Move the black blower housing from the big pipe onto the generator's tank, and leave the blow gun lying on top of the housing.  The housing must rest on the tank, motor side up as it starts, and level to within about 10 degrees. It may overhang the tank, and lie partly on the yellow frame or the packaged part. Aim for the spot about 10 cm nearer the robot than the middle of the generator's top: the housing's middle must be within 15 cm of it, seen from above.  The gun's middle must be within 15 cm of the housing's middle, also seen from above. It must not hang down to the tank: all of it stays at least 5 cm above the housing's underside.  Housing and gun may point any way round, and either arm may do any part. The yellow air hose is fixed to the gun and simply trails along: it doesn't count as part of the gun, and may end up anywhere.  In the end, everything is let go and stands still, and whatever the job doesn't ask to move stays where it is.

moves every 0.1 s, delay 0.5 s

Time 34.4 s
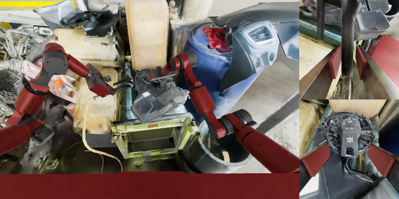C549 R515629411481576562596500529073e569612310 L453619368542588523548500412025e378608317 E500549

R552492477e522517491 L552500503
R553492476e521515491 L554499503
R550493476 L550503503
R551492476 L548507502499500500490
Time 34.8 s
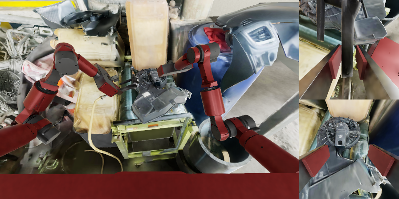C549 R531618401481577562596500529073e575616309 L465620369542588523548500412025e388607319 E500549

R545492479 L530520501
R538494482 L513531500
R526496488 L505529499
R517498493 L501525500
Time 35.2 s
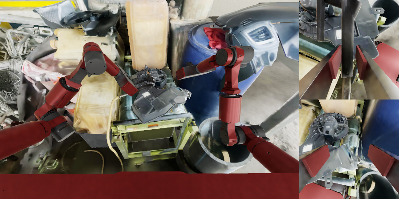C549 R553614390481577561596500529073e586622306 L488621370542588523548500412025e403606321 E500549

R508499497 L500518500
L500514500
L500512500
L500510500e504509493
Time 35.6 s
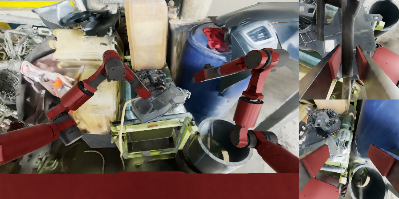C549 R568612383481577561596500529073e595625305 L497629370542588522547499412024e411608320 E500549

Re495501498 L500505500e505506495
Re495501498 L500502499
hold
hold
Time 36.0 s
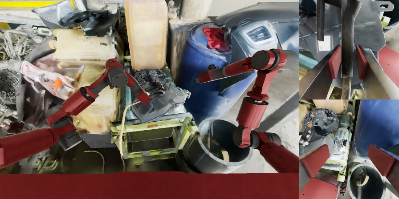C549 R571611381481577561596501529073e597625304 L496637371542588522548499412024e410612317 E500549

hold
hold
L500500500500500500526
L500500500500500500526
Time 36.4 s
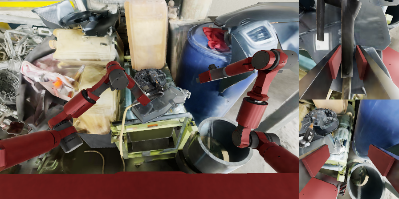C549 R571611382481577561596500529073e596625304 L496639371542588522548499412024e410614316 E500549

L500500500500500500515
hold
hold
hold
hold
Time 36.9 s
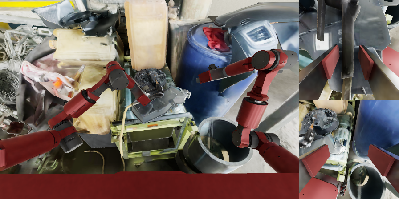C549 R571611382481577561596500529073e596625304 L496639371542588522548499412050e410614316 E500549

hold
L500493500
L500488500
L500474500
L501462500
L493454494
L484450487
L471463478
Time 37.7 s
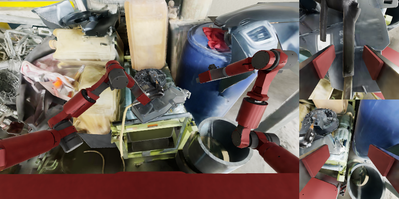C549 R571611382481577561596500529073e596625304 L496637371542588523548500412050e411612317 E500549

L461477470
L457485467
L455486466e480511494
L461490471e485509495
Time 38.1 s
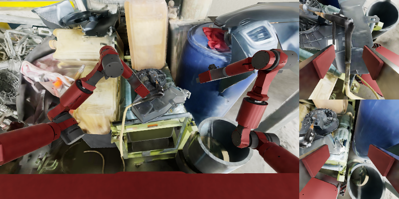C549 R571611382481577561596500529073e596625304 L494618368542588522548499412050e410606321 E500549

L468491475
L478494483
L486496490
L493499496
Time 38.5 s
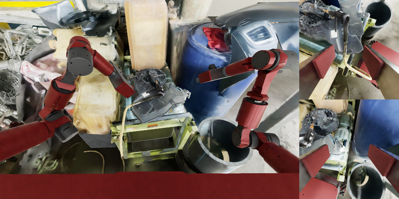C549 R571611382481577561596500529073e596625304 L476608354542588523547500412050e403607321 E500549

hold
hold
hold
hold
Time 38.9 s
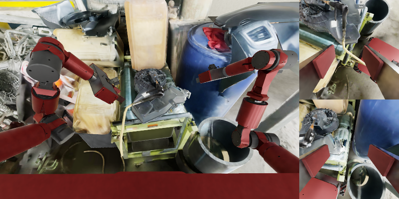C549 R571611382481577561596500529073e596625304 L466605346542588523548500412050e398609320 E500549

hold
hold
hold
hold
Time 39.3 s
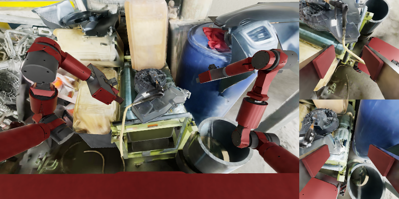C549 R571611382481577561596500529073e596625304 L465605346542588523548500412050e398609320 E500549

hold
hold
hold
hold
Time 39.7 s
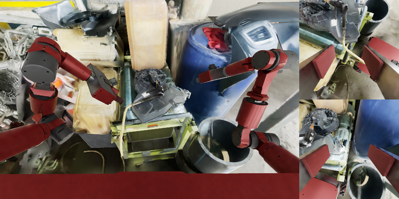C549 R571611382481577561596500529073e596625304 L465605346542588523548500412050e398609320 E500549

hold
hold
hold
hold
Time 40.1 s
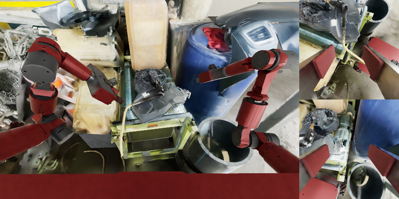C549 R571611382481577561596500529073e596625304 L465605346542588523548500412050e398609320 E500549

done
